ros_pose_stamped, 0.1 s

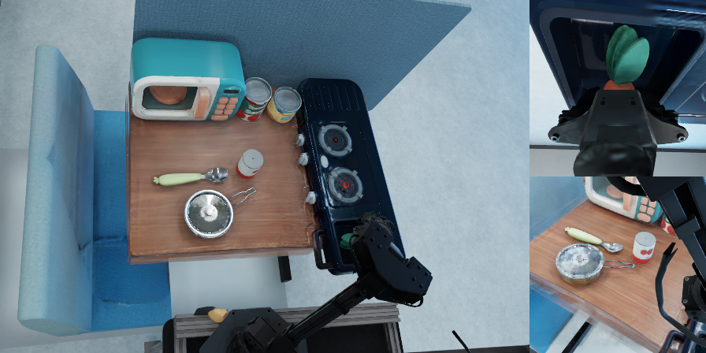R 210 -280 44, 10 -52 -85, 98 19 0, 37. Camera -16 248 893, 37 -30 -88, -7 -95 30
pose: {position: {x: 0.2096, y: -0.2798, z: 0.0435}, orientation: {x: 0.611, y: 0.742, z: -0.175, w: 0.212}}
gripper: {position: 0.0374}

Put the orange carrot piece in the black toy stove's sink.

pose: {position: {x: 0.2101, y: -0.2786, z: 0.0331}, orientation: {x: 0.609, y: 0.746, z: -0.172, w: 0.208}}
gripper: {position: 0.0501}
